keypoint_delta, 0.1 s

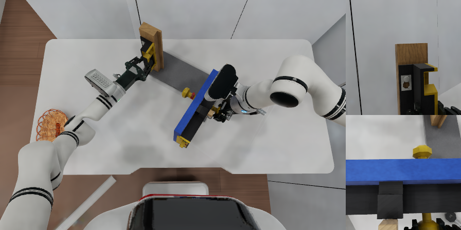R 160 686 195, -18 98 12, 51 -1 86, 34. L -92 707 386, 61 11 78, 79 -2 -62, 29. Camera 872, 1 97 25, 100 -1 0

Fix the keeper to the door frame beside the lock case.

R500500500517500529482500471 L501501499513499489487500510
